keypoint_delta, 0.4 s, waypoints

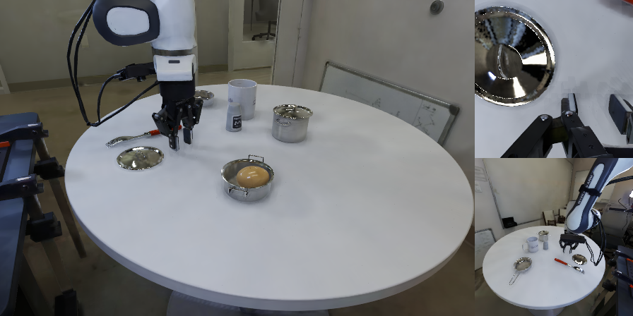R -118 342 637, 0 100 0, 59 0 81, 39. Camera 361, 2 51 86, 100 -3 0

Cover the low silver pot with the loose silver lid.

R450443472501500501496499504
